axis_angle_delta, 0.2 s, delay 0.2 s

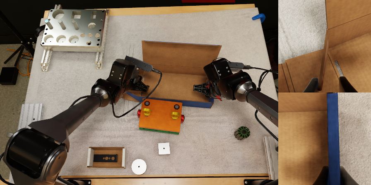R 340 -175 38, 33 -4 -94, -11 -99 0, 8. L 395 97 48, 54 -28 -79, -45 -89 1, 20. Camera 11 33 853, 37 6 -93, 0 -100 -7

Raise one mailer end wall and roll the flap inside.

right position: 0.5 0.3 0.1; rotation: 0.28 -0.15 -0.95 1.6; gripper: 0.0
left position: -1.1 2.2 5.3; rotation: -0.40 0.83 0.38 8.9; gripper: 1.7
